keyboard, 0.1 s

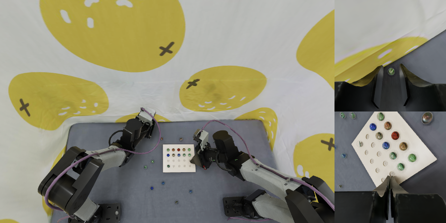R 121 825 129, -75 63 17, 54 46 70, 1. L -70 816 305, 43 45 78, 87 0 -48, 30. Camera 851, 1 91 41, 100 -1 0

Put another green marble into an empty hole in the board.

L> f1
